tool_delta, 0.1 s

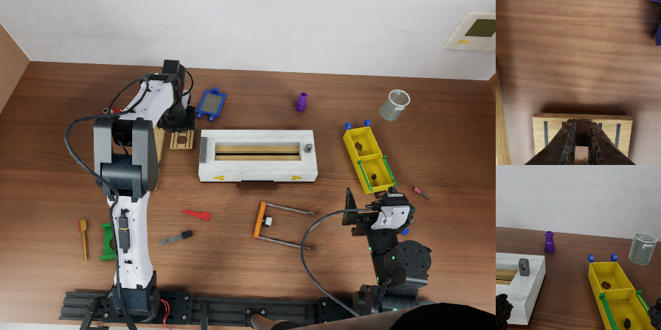R 286 651 262, -3 8 100, 100 -7 3, 89. L -180 812 529, 1 99 16, 100 -1 -1, 7. Camera 836, 2 89 45, 100 -2 0

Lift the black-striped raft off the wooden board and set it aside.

R500500500 L500499501499500500493
